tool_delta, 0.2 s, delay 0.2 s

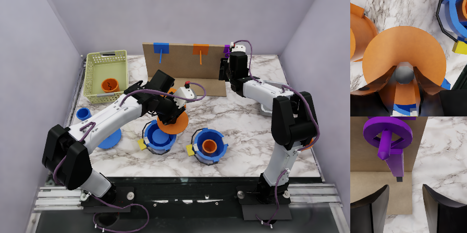R 252 719 647, 5 47 88, 100 -3 -4, 52. L -7 691 383, 55 81 22, 41 -3 -91, 26. Camera 852, 0 87 49, 100 0 0

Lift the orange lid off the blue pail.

R510546462491505507500 L566482536504500499474
